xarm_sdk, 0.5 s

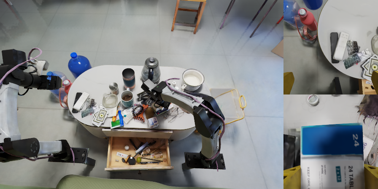R 325 -143 81, 35 -22 -91, -49 -87 2, 65. L 280 427 303, 47 0 -88, 1 -100 1, 94. Camera -106 -44 901, 50 3 -87, 4 -100 -1
right.set_servo_cartesian([324.5, -143.1, 80.5, 178.7, -24.7, -28.9])
right.set_gripper_position(582)
left.set_servo_cartesian([279.8, 426.5, 302.9, 179.3, -27.8, 1.0])
left.set_gripper_position(850)

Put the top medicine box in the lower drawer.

right.set_servo_cartesian([249.2, -137.8, 108.8, 179.2, -24.8, -19.6])
right.set_gripper_position(547)
